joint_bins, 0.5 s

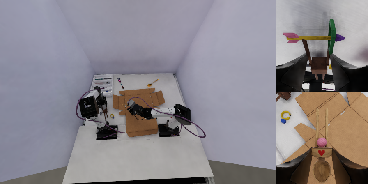R joints 72 86 45 10 18 9, 171 71 125, 55 68 -49, 79 -62 4, 40. L joints 15 99 59 -50 -1 -5, 243 372 36, 0 2 -100, 35 -94 -2, 48. Camera -167 16 957, 54 -3 -84, -3 -100 1

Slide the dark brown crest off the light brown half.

128 128 128 128 128 128 0 129 129 127 129 129 128 17
